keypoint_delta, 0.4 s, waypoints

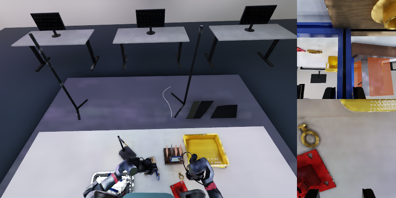R 302 1210 310, 5 100 -2, 100 -5 2, 45. L 14 1234 406, 77 60 21, -28 1 96, 16. Camera 1337, -2 73 69, 100 3 0

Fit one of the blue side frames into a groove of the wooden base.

L499500501495500514503500488
